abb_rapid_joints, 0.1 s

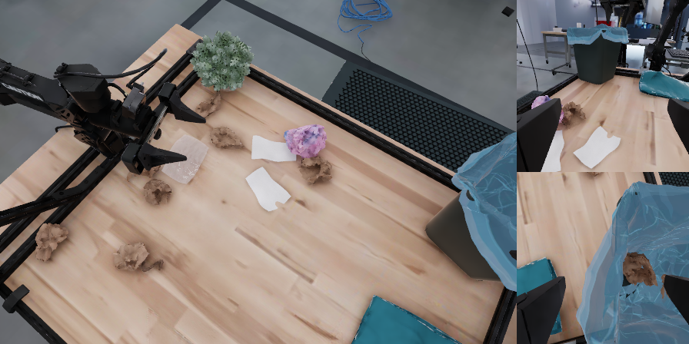R joints -62 72 84 -84 -20 -47, 187 -301 267, 11 43 -90, 97 -24 0, 78. L joints 14 0 1 0 -4 -3, 65 225 183, 29 -96 -2, -95 -29 5, 80. Camera -110 -60 710, 33 25 -91, 57 -82 -1
T_ROB_R: MoveAbsJ [-62.3,72.1,83.9,-83.6,-20.3,-46.6], vmax, fine, tool0;
T_ROB_R: g_MoveTo 78.5;
T_ROB_L: MoveAbsJ [13.9,0.3,0.9,-0.5,-3.8,-3.3], vmax, fine, tool0;
T_ROB_L: g_MoveTo 79.8;

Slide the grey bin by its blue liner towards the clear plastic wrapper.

T_ROB_R: MoveAbsJ [-62.3,71.7,82.6,-82.5,-20.1,-46.4], vmax, fine, tool0;
T_ROB_R: g_MoveTo 79.8;
